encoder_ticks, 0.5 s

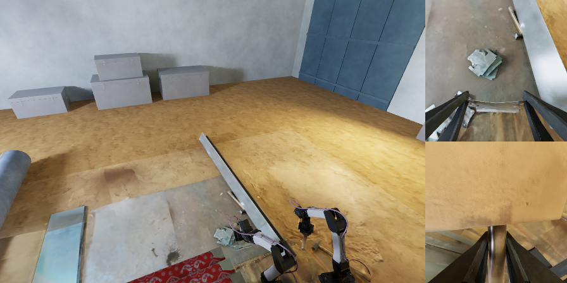R joints 12 115 72 -52 11 46, 328 -194 133, -5 -20 -98, -55 -81 20, 25. L joints 21 74 42 -19 11 9, 327 318 249, 65 4 -76, 12 -99 5, 84. Camera -596 656 1599, 84 -12 -52, -14 -99 0
2185,3359,2862,1459,2172,2573,25,2286,2886,2524,1833,2179,2145,84

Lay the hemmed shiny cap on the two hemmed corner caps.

2163,3423,2837,1553,2164,2555,0,2360,3038,2663,1593,1992,2567,60
